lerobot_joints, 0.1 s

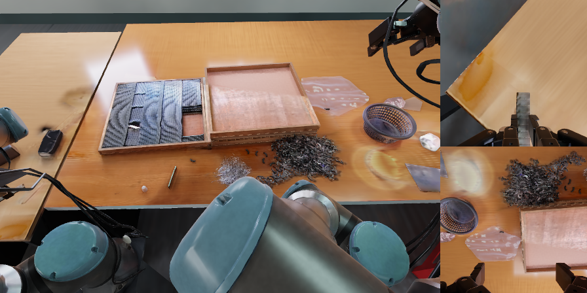R joints 45 -127 111 -95 -71 -41, 373 -369 424, 49 -1 -87, -1 100 -2, 87. L joints 131 -93 133 -130 -90 88, 192 659 71, -1 0 -100, 72 69 -1, 18. Camera -119 1 728, 60 2 -80, 1 -100 -1
{"right_j1.pos": 45.3, "right_j2.pos": -127.1, "right_j3.pos": 110.6, "right_j4.pos": -95.4, "right_j5.pos": -70.7, "right_j6.pos": -41.4, "right_grip.pos": 100, "left_j1.pos": 131.4, "left_j2.pos": -93.2, "left_j3.pos": 133.2, "left_j4.pos": -129.6, "left_j5.pos": -89.9, "left_j6.pos": 88.0, "left_grip.pos": 20}

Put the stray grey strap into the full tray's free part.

{"right_j1.pos": 45.3, "right_j2.pos": -127.1, "right_j3.pos": 110.6, "right_j4.pos": -95.4, "right_j5.pos": -70.7, "right_j6.pos": -41.4, "right_grip.pos": 100, "left_j1.pos": 116.7, "left_j2.pos": -100.1, "left_j3.pos": 136.1, "left_j4.pos": -124.6, "left_j5.pos": -91.3, "left_j6.pos": 64.5, "left_grip.pos": 0}
